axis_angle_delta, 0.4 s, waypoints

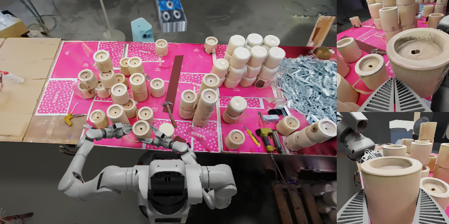R 407 160 198, 50 80 -34, 84 -54 -1, 118. L 449 244 194, 41 -69 -59, -90 -43 -12, 0. Camera -133 3 1525, 47 -1 -88, -2 -100 0

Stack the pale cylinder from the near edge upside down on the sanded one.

right position: 1.0 -5.3 3.3; rotation: 0.82 -0.54 -0.20 3.2; gripper: 11.4
left position: 0.5 -6.5 2.1; rotation: -0.97 0.02 -0.26 5.5
